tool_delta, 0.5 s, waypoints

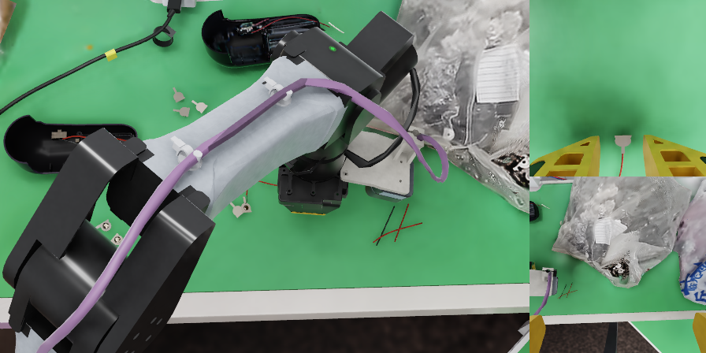R 272 548 266, -1 89 46, 100 0 0, 93. L 37 836 283, -2 100 -1, -8 -1 -100, 24. Camera 856, -1 94 33, 100 1 0

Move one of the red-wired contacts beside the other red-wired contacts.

R500500500 L499501511500500500499
